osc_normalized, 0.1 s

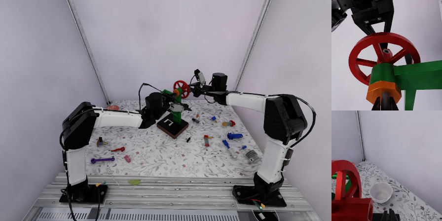R 499 -122 305, 62 77 -12, 78 -63 -1, 2. L 408 -31 299, 85 -52 3, 9 8 -99, 9. Camera -176 4 666, 77 2 -64, 1 -100 -2

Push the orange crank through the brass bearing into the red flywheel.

[0.000, 0.000, 0.000, 0.000, 0.000, 0.000, 0.95, 0.009, -0.011, 0.000, 0.002, -0.012, -0.031, 1.00]
